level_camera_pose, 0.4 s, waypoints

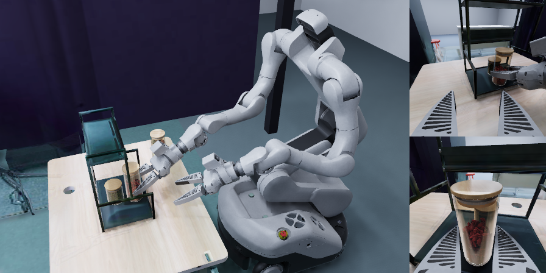R -292 1013 1124, -77 44 -46, -51 0 86, 75. L -101 954 1025, -90 44 -2, -1 1 100, 98. Base. Camera 1084, 0 56 83, 100 0 0
R427753531423544454449500586075 L475738506410544498499501600098 B500500500

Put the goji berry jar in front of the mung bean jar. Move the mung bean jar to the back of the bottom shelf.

R427753531423544454449501586070 L475739507410544498498501600099 B499500500
